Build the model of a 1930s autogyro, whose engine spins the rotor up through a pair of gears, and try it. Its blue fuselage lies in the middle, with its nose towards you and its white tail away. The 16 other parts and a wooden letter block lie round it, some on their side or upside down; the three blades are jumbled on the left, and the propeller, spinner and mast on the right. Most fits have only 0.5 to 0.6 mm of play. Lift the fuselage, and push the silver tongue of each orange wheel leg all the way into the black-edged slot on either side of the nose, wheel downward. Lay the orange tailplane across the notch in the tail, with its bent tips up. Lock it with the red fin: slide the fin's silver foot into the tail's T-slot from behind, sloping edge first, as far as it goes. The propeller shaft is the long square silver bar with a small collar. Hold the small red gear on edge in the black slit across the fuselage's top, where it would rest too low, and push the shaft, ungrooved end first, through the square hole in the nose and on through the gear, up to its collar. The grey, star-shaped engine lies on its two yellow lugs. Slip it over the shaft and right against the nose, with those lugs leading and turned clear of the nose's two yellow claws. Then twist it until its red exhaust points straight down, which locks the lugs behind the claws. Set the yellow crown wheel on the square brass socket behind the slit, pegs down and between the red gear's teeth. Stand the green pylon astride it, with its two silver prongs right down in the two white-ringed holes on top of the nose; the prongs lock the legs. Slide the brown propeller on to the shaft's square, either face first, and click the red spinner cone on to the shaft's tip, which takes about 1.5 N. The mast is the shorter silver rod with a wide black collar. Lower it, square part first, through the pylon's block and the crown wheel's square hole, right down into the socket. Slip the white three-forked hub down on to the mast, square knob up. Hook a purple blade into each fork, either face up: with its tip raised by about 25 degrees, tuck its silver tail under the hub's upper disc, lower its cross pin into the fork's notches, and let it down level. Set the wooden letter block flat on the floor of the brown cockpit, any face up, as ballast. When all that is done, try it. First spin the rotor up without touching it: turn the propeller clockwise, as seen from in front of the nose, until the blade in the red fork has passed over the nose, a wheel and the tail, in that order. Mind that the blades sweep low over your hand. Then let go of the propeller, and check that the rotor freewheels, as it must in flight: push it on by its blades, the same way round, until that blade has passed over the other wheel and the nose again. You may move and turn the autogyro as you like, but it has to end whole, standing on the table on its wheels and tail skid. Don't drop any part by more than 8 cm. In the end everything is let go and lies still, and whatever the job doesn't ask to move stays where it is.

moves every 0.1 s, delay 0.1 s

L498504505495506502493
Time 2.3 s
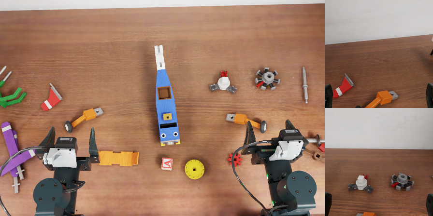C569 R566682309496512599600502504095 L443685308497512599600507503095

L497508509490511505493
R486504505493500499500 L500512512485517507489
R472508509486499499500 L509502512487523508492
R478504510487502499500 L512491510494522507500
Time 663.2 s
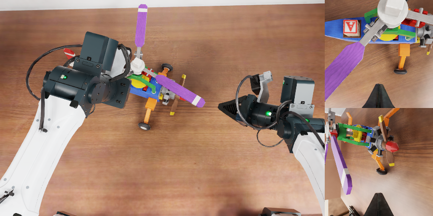C569 R538685322422550538554584501000 L472674329511590541596501472000

hold
hold
hold
hold
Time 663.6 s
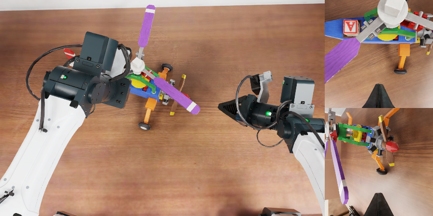C569 R538685322422550538554584501000 L472674329511590541596501472000

hold
L492490509500497500500
L484480518500494500500
L480487526501492500500
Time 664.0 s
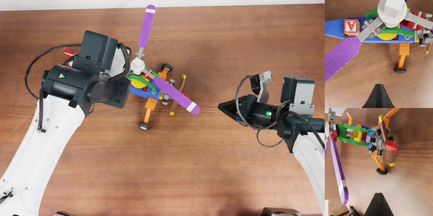C569 R538685322422550538554584501000 L471671329511590542596501473000

L478506527498492501500
L481519521496493501500
L485517519496495501500
L488515516498496501500
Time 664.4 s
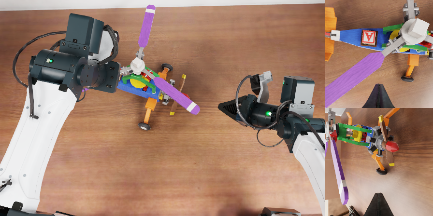C569 R538685322422550538554584501000 L466669336508590543598501480000

L490515514499496500500
L491517511498497500500
L491520509497497501500
L492523508496497501500
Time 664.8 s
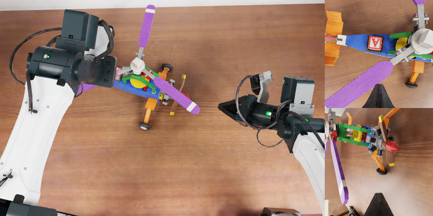C569 R538685322422550538554584501000 L463669339507589545599501483000

L492524507496497501500
L491526506495497501500
L492526503494497501500
L493525501494498501500
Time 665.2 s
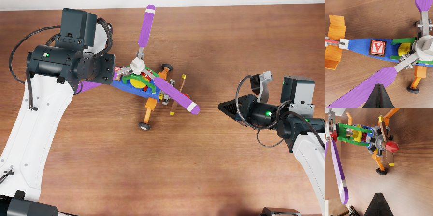C569 R538685322422550538554584501000 L463669342507588547599501484000

L494524500494498501500
L494522501494498501500
L495522501494498501500
L495522501495498501500
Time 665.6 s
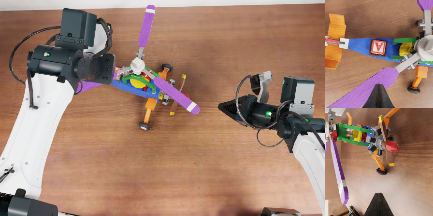C569 R538685322422550538554584501000 L463670342507589546599501484000

L496518500496499501500
L497511499
L498504500
hold
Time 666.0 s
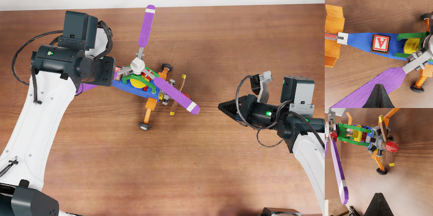C569 R538685322422550538554584501000 L461675341506590542599501485000

hold
hold
L498490511500499500500
L496479522500498500500
L496491527
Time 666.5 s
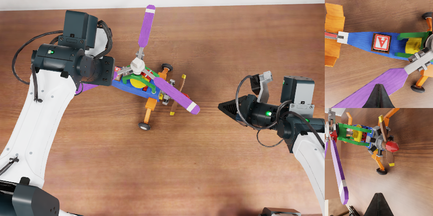C569 R538685322422550538554584501000 L461676343505591541599501486000

L498507525503498499500
L499520514
L500527505
L501527494
